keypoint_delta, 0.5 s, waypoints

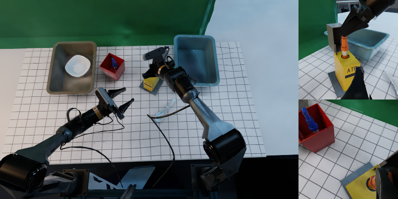R 22 690 400, -33 71 62, 89 1 46, 7. L -85 691 257, 80 13 59, 59 1 -81, 54. Camera 878, 1 94 33, 100 -1 0

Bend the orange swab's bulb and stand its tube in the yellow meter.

R500521500507502501494502494 L500500500503499497497499504
